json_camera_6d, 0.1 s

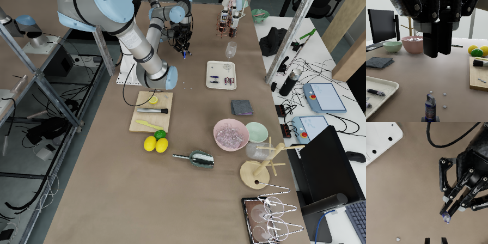R 10 -527 1328, 0 57 82, 68 -60 42, 18. L 9 -507 1426, 25 94 -23, -96 22 -15, 12. Camera 1011, 0 -57 -82
{"right": {"position": [0.010, -0.527, 1.328], "rotation": [-0.735, -0.558, 0.386, 0.678, -0.604, 0.419], "gripper": 0.018}, "left": {"position": [0.009, -0.507, 1.426], "rotation": [0.091, -0.262, -0.961, -0.964, 0.218, -0.151], "gripper": 0.012}}

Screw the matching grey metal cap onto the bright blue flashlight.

{"right": {"position": [0.011, -0.523, 1.323], "rotation": [-0.735, -0.558, 0.386, 0.678, -0.603, 0.420], "gripper": 0.018}, "left": {"position": [0.009, -0.507, 1.426], "rotation": [0.091, -0.263, -0.961, -0.964, 0.217, -0.151], "gripper": 0.000}}
